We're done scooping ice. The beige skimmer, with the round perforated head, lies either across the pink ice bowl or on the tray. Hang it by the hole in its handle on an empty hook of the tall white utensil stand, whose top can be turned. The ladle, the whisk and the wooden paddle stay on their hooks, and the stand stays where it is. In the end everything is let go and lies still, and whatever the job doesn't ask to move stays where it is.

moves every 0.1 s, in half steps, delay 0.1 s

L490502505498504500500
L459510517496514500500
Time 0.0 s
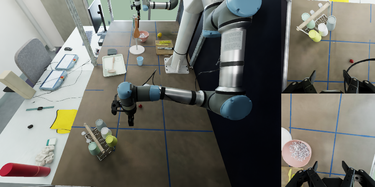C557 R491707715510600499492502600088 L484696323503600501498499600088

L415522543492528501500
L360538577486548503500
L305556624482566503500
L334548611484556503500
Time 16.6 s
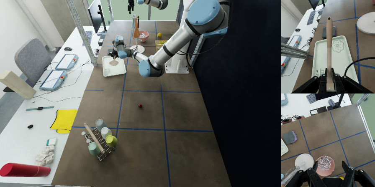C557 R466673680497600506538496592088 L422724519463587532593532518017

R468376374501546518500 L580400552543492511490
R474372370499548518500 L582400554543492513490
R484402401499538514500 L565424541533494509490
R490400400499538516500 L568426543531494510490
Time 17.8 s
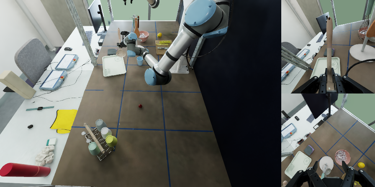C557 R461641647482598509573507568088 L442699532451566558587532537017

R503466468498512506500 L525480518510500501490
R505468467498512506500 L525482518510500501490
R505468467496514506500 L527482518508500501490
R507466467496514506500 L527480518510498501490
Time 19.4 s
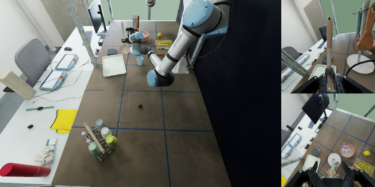C557 R465625633475596510585517549088 L452689539447554565585529544017

R510474477496510506500 L519488513506500502490
R510478479496510504500 L519490513
R509480481498508504500 L517492511504500502490
R507482483498508504500 L515492511
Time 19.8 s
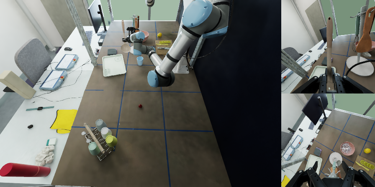C557 R466621629473596509587520544088 L454687540447552567584529545017

R507484485498506504500 L515494509504500502490
R507484485498506504500 L513494509
R507486487498506502500 L513494509504500502490
R507486487 L513496509
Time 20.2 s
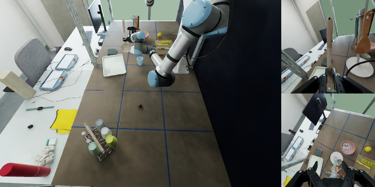C557 R467620628472595510588522542088 L456686541446551567584529546017

R505488490498504502500 L511496507
R505490490 L511496507504500500490
R505490492498504502500 L511498507
R503492492 L510498505
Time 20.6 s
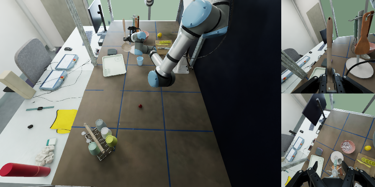C557 R468618627471595509589523539088 L456685542446550568584529546017

R504492494 L508498505
R504492494500504502500 L508498505
R504494494 L508498505
R504494494 L508498505502500500490
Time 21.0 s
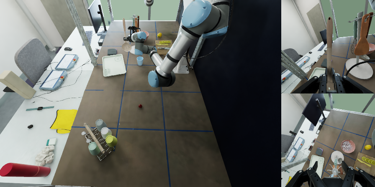C557 R468617626471595509589524538088 L457684542446549568584528547017

R504494494498502502500 L508500505
R504494494 L508500505
R504492494498502502500 L508500505
R504492494 L508498505
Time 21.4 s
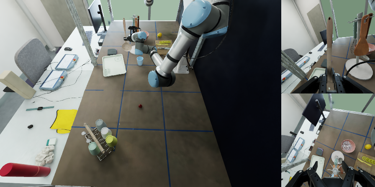C557 R469617625470595510590524537088 L457684542446549568584528547017

R504492494498504502500 L508498505502500500490
R504492494 L508500505
R502494496 L506500506
R502496496 L506502506
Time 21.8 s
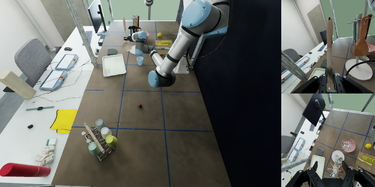C557 R469616625470595509590525536088 L458683543445548569584528547017

L506502504
L506502504
L504502504
L504500502
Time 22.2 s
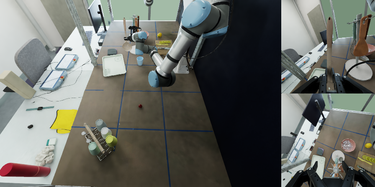C557 R469615624469595509590526535088 L458683543445548569584528547017

hold
hold
hold
hold
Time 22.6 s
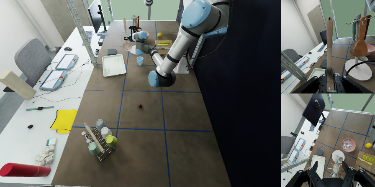C557 R469615624469595509590526535088 L459683543446548569584527547017

hold
R488512477500502498500
R459546415501506492500
R430596323503510486500
R417650228503514482500
R433632260503512484500
R456602317501508490500
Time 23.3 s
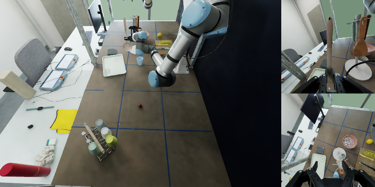C557 R462625607475596511592521532088 L459684543446548569584527547017

R473618287501510488500
R490632264501510488500
R497610302501508490500
R506598323501508492500
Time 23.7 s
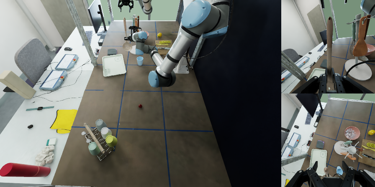C557 R458637584479597512594516529088 L459684543446548569584527547017

R509564383502504496500
R506540427
R503522462
R500510480
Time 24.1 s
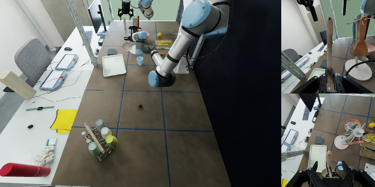C557 R458649564483598514596513526088 L459683543446548569584528547017

R499506490
R500502496
hold
hold
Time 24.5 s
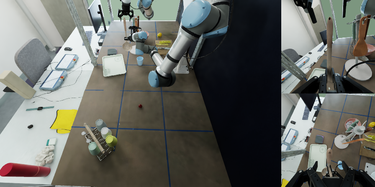C557 R459650562483598514596513526088 L459683543446548569584528547017

hold
hold
R496510504500502500474
R494522506500502498474
R491534511500504498474
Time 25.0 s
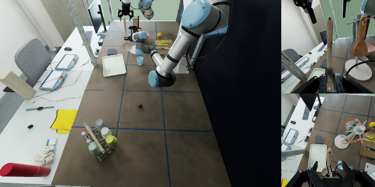C557 R458650562483598514596513526088 L459683543446548569584528547017

R491536511
R491542511500502498470
R493544511500502498482
R495536508500500500476
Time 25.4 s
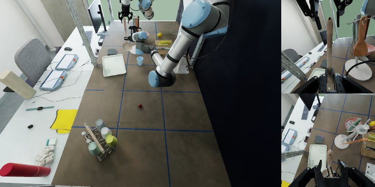C557 R457654563484598514596513525061 L459683543446548569584528547017

R497530508500500500476
R498520506500500500460
R498512504500500500460
R500506502500500500462
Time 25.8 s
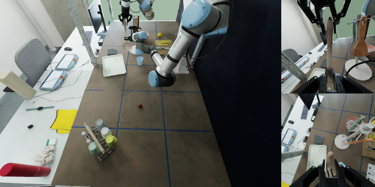C557 R457657564484598514596513525038 L459683543446548569584528547017

R500504502500500500463
R500502502500500500475
R500502502502500500475
R500502502502500500475
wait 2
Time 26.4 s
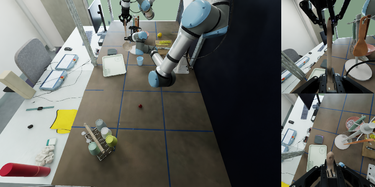C557 R457658564483598514596513525025 L459684543446548569584528547017

hold
hold
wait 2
L500500500500500502520
L500500500500500502520
